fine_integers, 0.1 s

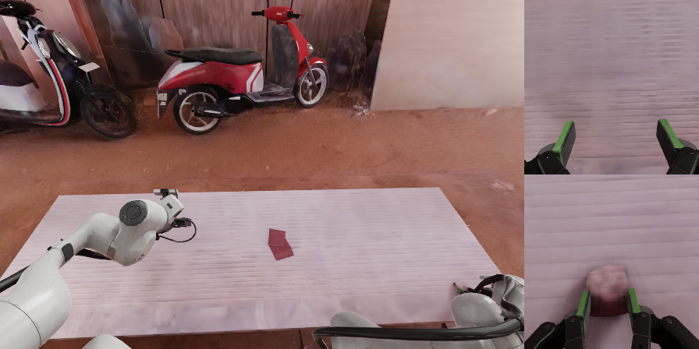R 283 -1000 21, 64 0 -77, 0 -100 1, 46. L 460 270 340, 47 0 -88, 1 -100 0, 91. Camera -81 -31 1159, 70 -5 -71, -4 -100 2
28342,-100012,2081,29497,80,10650,4588,45975,26962,34032,-30458,-101,-7606,9080

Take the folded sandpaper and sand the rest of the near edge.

28161,-99808,2193,29565,72,10533,606,45970,26959,34031,-30462,-100,-7607,9050
